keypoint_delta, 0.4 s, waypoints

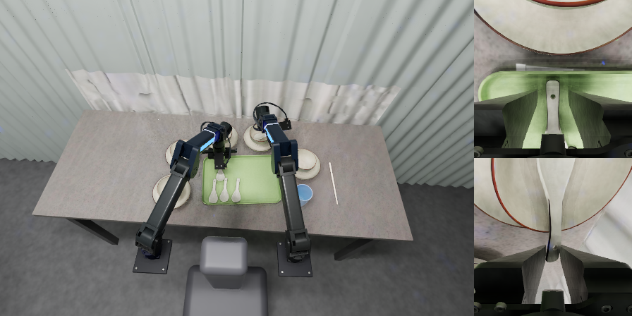R 202 1056 797, 41 82 41, -15 -38 91, 17. L -78 1120 674, 0 100 1, 100 0 3, 35. Camera 1143, 1 85 52, 100 -1 0

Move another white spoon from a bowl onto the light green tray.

R521429492432513516431527485 L425433513509497472503495449
